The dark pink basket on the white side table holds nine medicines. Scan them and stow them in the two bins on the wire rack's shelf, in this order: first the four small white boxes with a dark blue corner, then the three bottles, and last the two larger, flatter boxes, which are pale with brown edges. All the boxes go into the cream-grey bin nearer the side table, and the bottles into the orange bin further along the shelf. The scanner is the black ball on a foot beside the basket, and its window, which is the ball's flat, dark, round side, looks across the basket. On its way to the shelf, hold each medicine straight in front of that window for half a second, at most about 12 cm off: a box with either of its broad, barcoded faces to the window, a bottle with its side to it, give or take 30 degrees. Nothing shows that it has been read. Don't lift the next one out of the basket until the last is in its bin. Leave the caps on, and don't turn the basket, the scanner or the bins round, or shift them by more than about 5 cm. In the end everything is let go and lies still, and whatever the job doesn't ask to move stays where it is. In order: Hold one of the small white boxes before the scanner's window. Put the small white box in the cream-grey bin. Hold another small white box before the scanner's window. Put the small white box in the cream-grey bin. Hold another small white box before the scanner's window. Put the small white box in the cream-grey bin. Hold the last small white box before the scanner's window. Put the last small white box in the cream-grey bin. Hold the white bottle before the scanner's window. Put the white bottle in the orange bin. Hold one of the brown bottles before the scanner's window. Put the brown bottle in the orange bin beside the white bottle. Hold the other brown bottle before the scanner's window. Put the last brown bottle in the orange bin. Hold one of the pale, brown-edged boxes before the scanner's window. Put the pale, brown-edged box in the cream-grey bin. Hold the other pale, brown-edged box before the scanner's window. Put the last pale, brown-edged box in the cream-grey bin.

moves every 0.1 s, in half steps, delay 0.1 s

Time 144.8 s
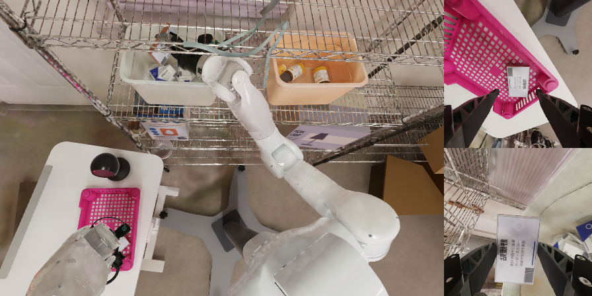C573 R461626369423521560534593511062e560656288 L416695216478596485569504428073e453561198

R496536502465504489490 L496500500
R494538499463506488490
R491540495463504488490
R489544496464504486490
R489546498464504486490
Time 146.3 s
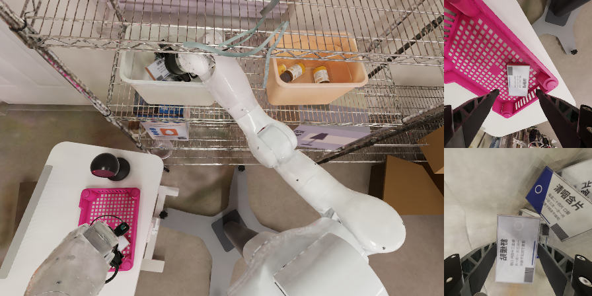C573 R454654370440571537554570454063e545632292 L416695216479596484570503428073e453562199

R497500498499500502518
R496496500
R497496501
R496496500
R496496500
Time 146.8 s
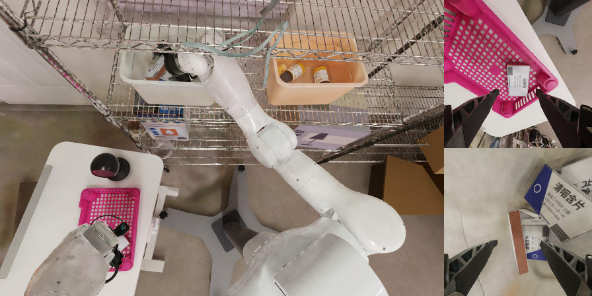C573 R454655370440571537555570453081e544631292 L416695216479596484570503428073e453562199

R497496498
R497494498
R497494498
R497496501
R497496501
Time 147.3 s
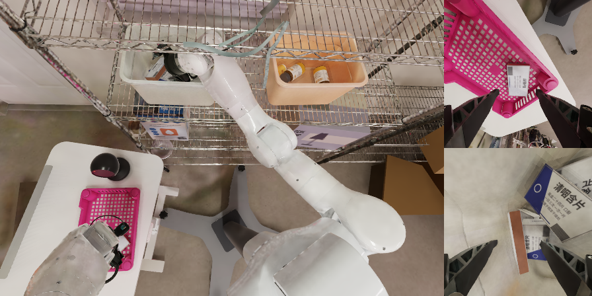C573 R454654370440571537555570453081e544631292 L416695216479596484570503428073e453562199

R498496499
R498496499
R498496499
hold
hold
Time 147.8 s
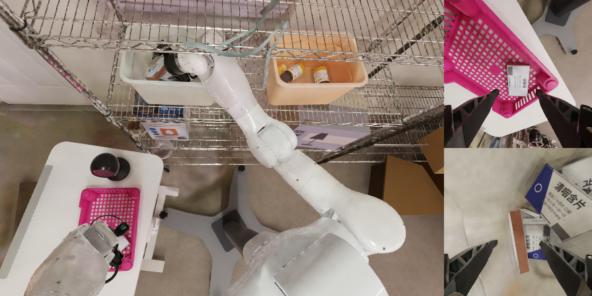C573 R453654370440571537554570453081e545632292 L416695216479596484570503428073e452563200

R502492497 L504512505498500496506
R508488495 L509522512495500492506
R519468495509498505500 L506542510497500494500
R529452494517498507500 L497558501
R529438498527496514500 L495558492
R524430503535494516500 L494548494
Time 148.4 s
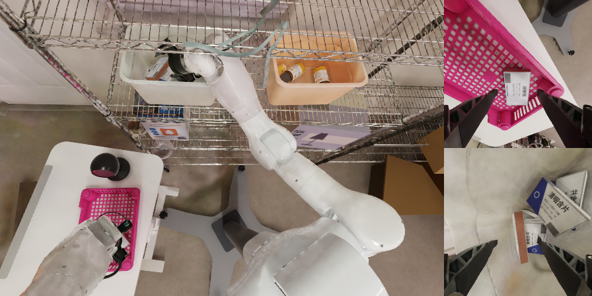C573 R458648368437566541552575459081e548639291 L416704216482596481570499428079e448569203

R522438506539496516500 L493536496
R516442505539496516500 L495530497
R512450503538494513500 L494526499
R511450504538494513500 L497524498
R508452502538494513500 L497520498
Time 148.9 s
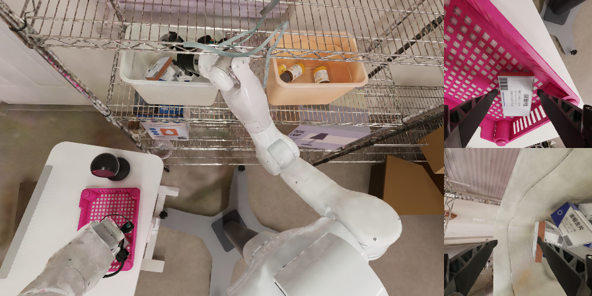C573 R462633370427540556542590490081e556652290 L414713215482596481570499428079e444576205

R507456500538494511500 L497514501
R504456493539494509500 L499508502500500500460
R502456489540494507500 L500506504500500500460
R499458478539494505500 L501502503500500500460
R496460472537494501500 L501500503501500498460
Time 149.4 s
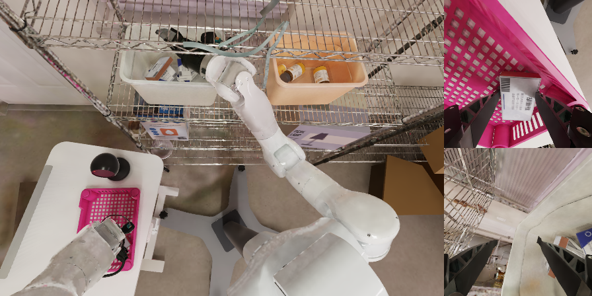C573 R463621369422513561533591524081e564658289 L414716214482596480570498428061e442578206

R494470471529496498500 L501500503501500498460
R495478476520498498500 L501500503500500500460
R496490486510498499500e497504494
R499496497
R500498500
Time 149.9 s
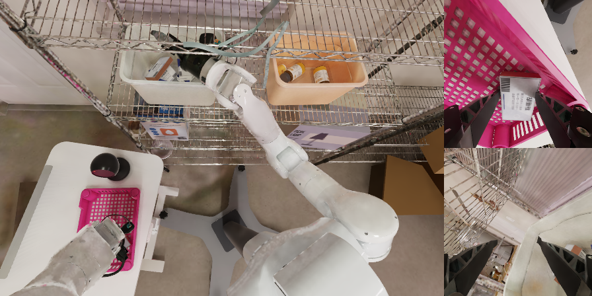C573 R462616364420502561533585541081e567660288 L414716214482596480570498428061e442578206

hold
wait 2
R497492489506500497500 L502490501
R494486478512500495500 L502480501
R485478447521498492500 L500456504506502501490
R480474423527498486500 L498440508510504503490
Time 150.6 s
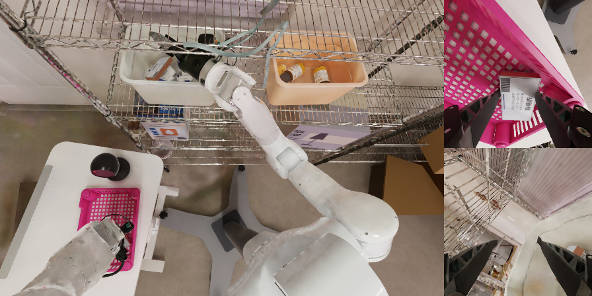C573 R462614360420500561535581546081e566660288 L414713215482596481569499428061e443576205

R472478402525496485500 L498444520520508509490
R470486398522496487500 L497456528531512514490
R464504393515494495500 L502470532538514513490
R460512390510492503500e484532460 L502476536540514515490
R456532393501484514506e496546444 L502480543540514515490
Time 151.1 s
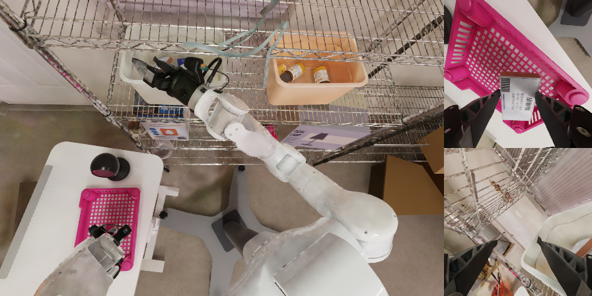C573 R454611337419496558541568561081e566664284 L412701222470595508561525424061e448566193

R454544394496478526506 L499482548540516515490
R462562410490474529500 L497480561540516515490
R465566419484470530500 L494478569539516516490
R472570437476470528500 L492474572540520515490
R474572443474470524500 L493478568541520510490
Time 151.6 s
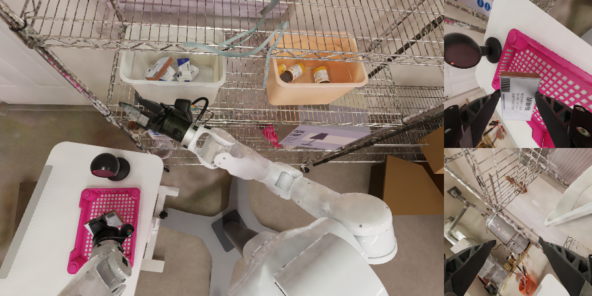C573 R444623313411479540509579561086e569675271 L411695238461580547542560432061e445569183

R479568453473468519500 L488480560540520507490
R481570454471466513500 L487482553540522507490
R486564461471466510500e503512472 L486484543540522507490
R487564462470466508500e499510474 L488486537539522505490
R490560466471466506500 L489488531536520503490
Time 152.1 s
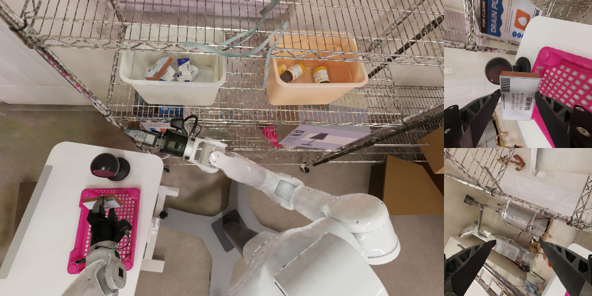C573 R440638300406472518480591537086e571679263 L409689254470553579525584453061e439581176

R488560465469466505500 L487490525533516503490
R488556470470466503500 L489494514522512502490
R488554470471466502500 L490496508513508501490
R492538482479476499500 L494496506508504502490
R493526489487484499500
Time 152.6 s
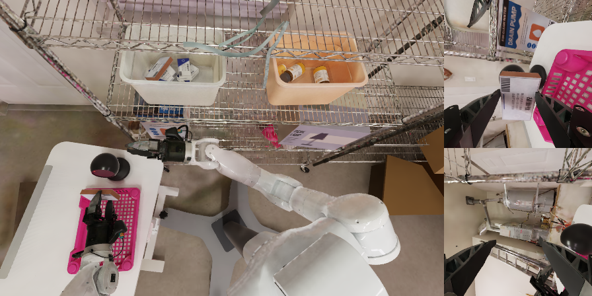C573 R437652290405470496470595505086e570679262 L407687259480534592519593469061e435593170

R496510495495492501500
R497504501
hold
hold
hold
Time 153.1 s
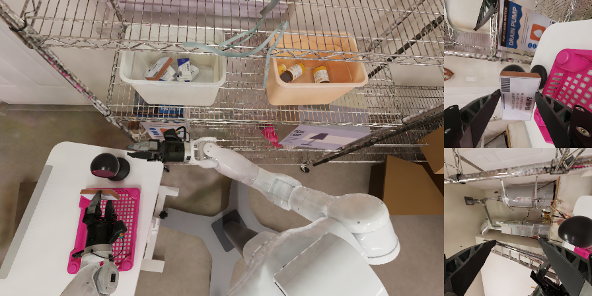C573 R436654290405470492470595499086e569679262 L407687259480534592519594470061e435593170

hold
L505490503499506502490
L511480509499512502490
L519462518500524504490
L524454521499534506490
R500502496498498499500 L523450523498538508490
R500504493496496500500 L522452522498540508490
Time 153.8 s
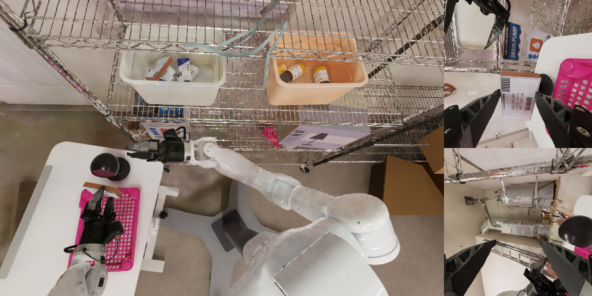C573 R436654289405470492470595499086e568678263 L412680262498534594509594466061e436588173

R497510489491490499500 L518456520499542506490
R494518487488486500500 L515458523499542506490
R489522487487484499500 L516462521499542506490
R487526483484482500500 L517462522499542506490
R481526477484480500500 L516462524499542506490
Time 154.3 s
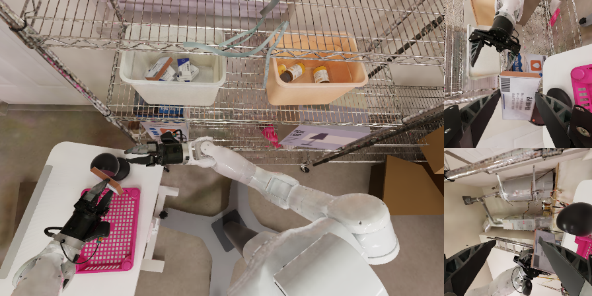C573 R435657286406469484471595487086e565677263 L419669267532536588491593465061e436584179

R475528476482478499500 L515460525499542506490
R465518477485482498500 L514464524497536505490
R457512479488486497500 L515466523497530505490
R458500480493490500500 L513476517500520504490
R463496488496496500500 L508484514501512503490e505492535
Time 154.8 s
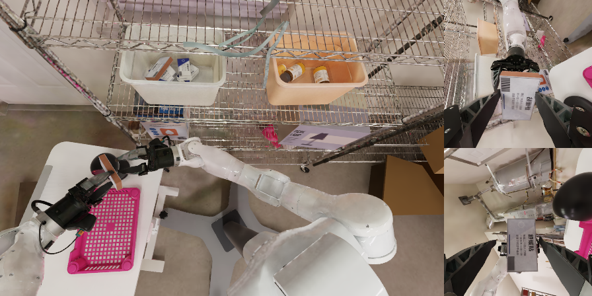C573 R427661279410466473474592471086e555672266 L423660273557539572476592469061e436585187

R470498492 L504494505497506501490e505492531
R475494492e482478515
R478494494e484478519
R480498495
R485498498500500500493
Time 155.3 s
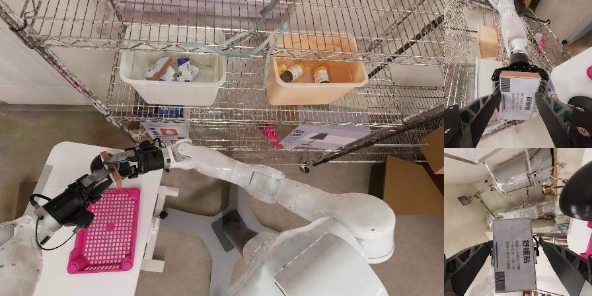C573 R420659277410466472474592470086e549666268 L424659274559540570474592469061e436584192

R489498498500500500493
R496500500500500500460
R498500499500500500460
R498502499500500500460
R498506499499500497460 L501496503
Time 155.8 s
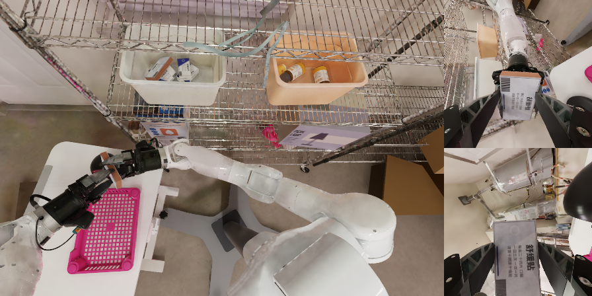C573 R418658276411465472474592470062e546664268 L424659274559541569474591469061e436584192

R500506500499500497460e505498508 L501496503
R500506500501500498460e505498508 L503498502
R500506500 L503498502
R500506500
R498506499
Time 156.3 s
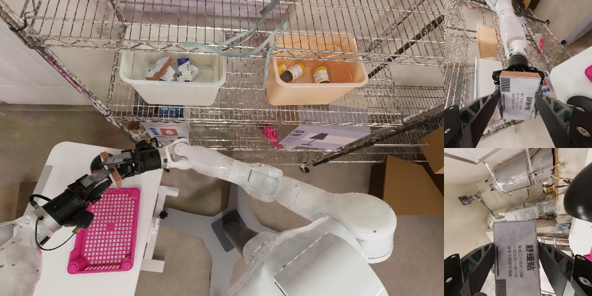C573 R418658276411465472474592470062e547664269 L424659274559541570474591469061e436584192

R498506499
R499506497 L502498501503500499523
R501506498 L500498500501500498523
R508504502 L492492490501502498519
R517498507501502498490 L481492477
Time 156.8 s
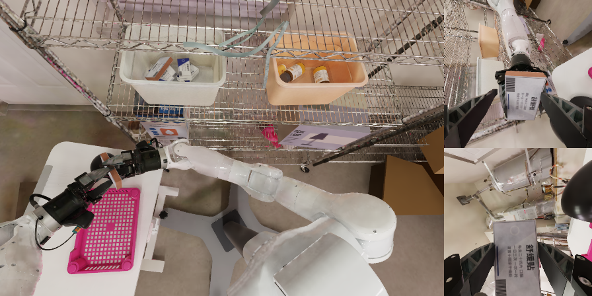C573 R418659276410466471475592470062e548665269 L424658274560539570475592470081e436584191

R527492514505508496490 L458478454
R533482515509512496490 L441464435
R535466519517520491490 L435458433
R536456521524526486490e571530510 L442460440
R536446521529528487490e563520512 L459472459
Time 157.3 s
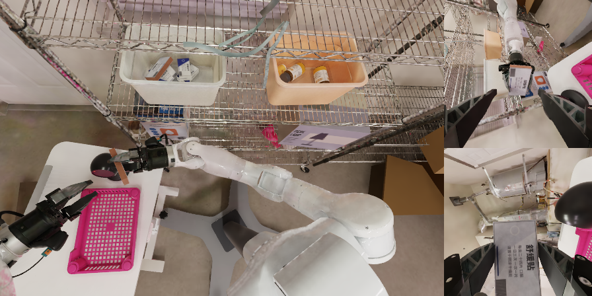C573 R424658281405478480481597483062e559671269 L414650261561539569475592470083e436586184

R530446516530528485490 L472480476
R526448515530528485490 L487490487
R525448517529530487490 L493500491
R521450519530530485490 L496506495
R519450516528530484490 L498504496
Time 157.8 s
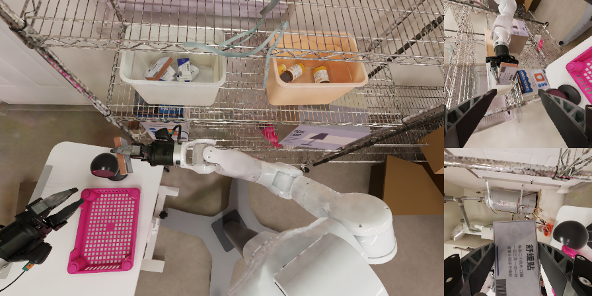C573 R431647287400496504497599513062e569674272 L410646257559539570474592470083e435587179

R517446522530532485490 L498504496
R516448521530530485490 L497502498
R515448525529530487490
R514448527529532487490
R514448531527532486490
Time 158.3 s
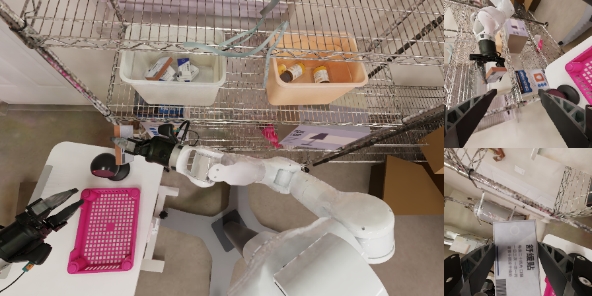C573 R435637295406507534520591537062e565670277 L409646257559540570474592470083e435587179

R513444533527532486490e457472510
R513444545528534489490e458470508
R512446551527534490490
R515446569527536490490
R514442578527536490490
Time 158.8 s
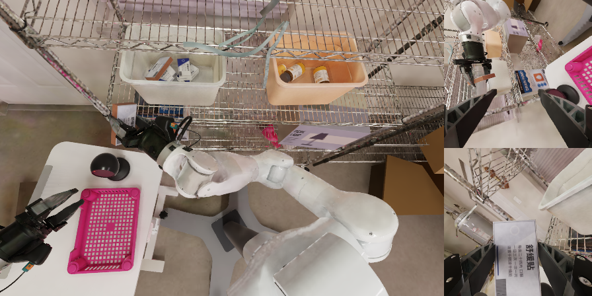C573 R439622309425504566546574548062e555660281 L409646257559540570474592470083e435587179

R517446596524536495490
R520448607522534499490e479468511
R524462612516528500490e491480511
R525470608511520502490
R531482609508512502490
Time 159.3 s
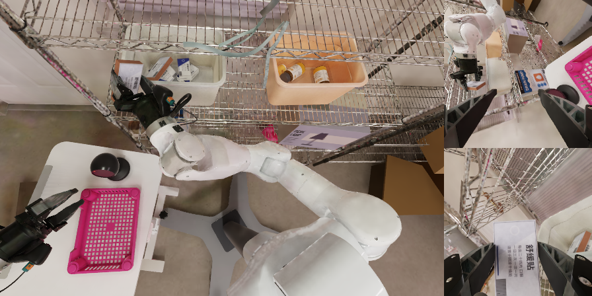C573 R444610332444492582559565547062e550653285 L409646257559540570474592470083e435587179

R534486608505508503490
R537500606499502502490
R538506601495498501490e529502517
R543524600492492493490e538506518
R540538593488486488490
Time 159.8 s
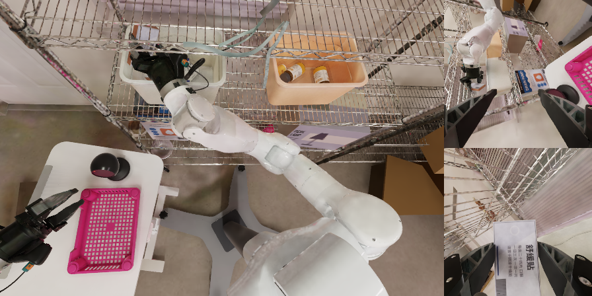C573 R452609358445491583560565547062e557650291 L409646257559540570474592470083e435587179

R536548577486484480490
R523550555486480473490
R513548533488480470490
R509546524491484469490
R499544509491482469490
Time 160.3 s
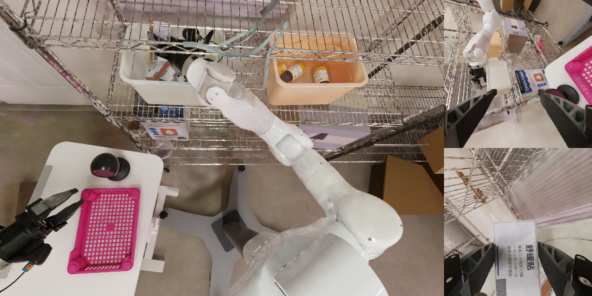C573 R458622373433514573566556550062e566647297 L409646256559540570474592470083e435587179

R497546505490482466490
R494548503492484467490
R490550501492484467490
R485556498491484464490
R482554499493484465490
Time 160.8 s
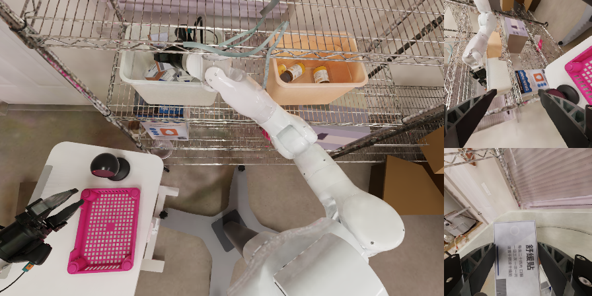C573 R456636373431541559572538558062e564638300 L409646256559540570474592470083e435587179

R478552501494488471490
R480548507494490475490
R481538505496492484490
R487528511498498487490
R486526508498498492490
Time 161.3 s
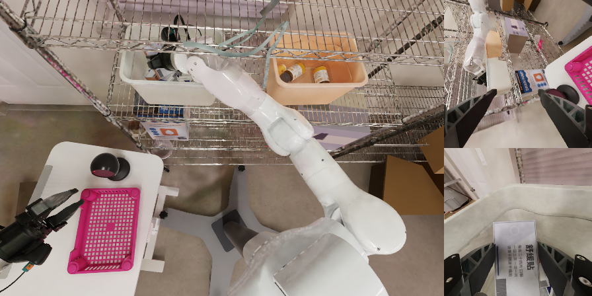C573 R450648374437559550573524564062e554627299 L409646256559540570474592470083e435587179

R483520509499498495490
R488520512
R489516510
R494510506498500499521
R499508502498500499521
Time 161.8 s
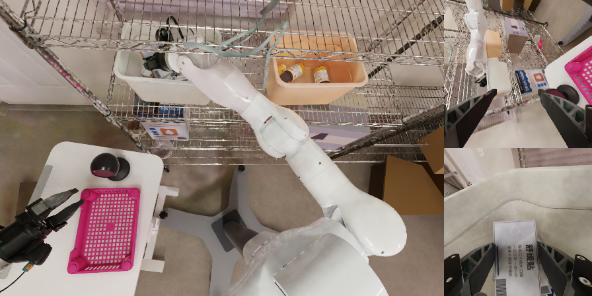C573 R447651376438561549573522565063e548622297 L409646256559540570474592470083e435587179

R502504501500500500518
hold
hold
hold
hold
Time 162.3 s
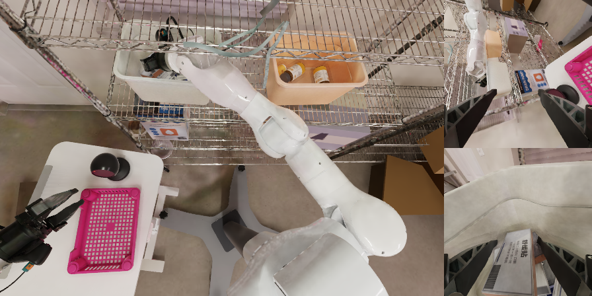C573 R447652376438561549573522565081e548621296 L409646256559540570474592470083e435587179

R502496497 L500500500500500500500
R506492494
R512476488499500506500
R515460483501500510500
R503438488506502525500
